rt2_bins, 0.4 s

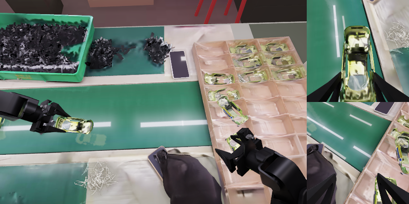R 346 -442 137, 59 43 -68, 57 -82 -3, 69. L 455 100 104, -12 -66 -74, -98 18 -1, 52. Camera 223 -202 748, 42 -2 -91, -5 -100 0

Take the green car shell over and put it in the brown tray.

0 145 172 133 132 124 165 49 128 121 130 126 128 128 229
